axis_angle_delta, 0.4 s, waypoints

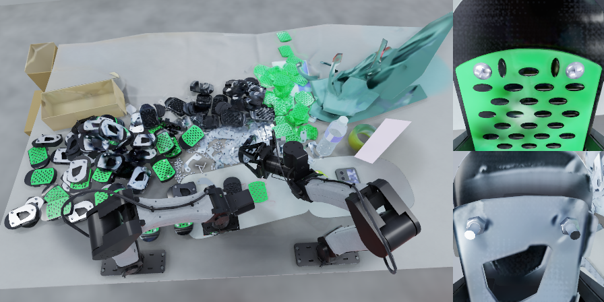R 304 -64 131, 50 81 -30, -24 -20 -95, 65. L 96 25 36, 0 -3 -100, 10 -99 3, 65. Camera -103 11 924, 47 -1 -88, -4 -100 -1

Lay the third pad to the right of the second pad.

right position: -0.2 2.2 3.4; rotation: 0.63 -0.73 0.26 14.6; gripper: 5.2
left position: -0.4 1.2 -0.9; rotation: 0.90 0.43 0.00 2.0; gripper: 5.2
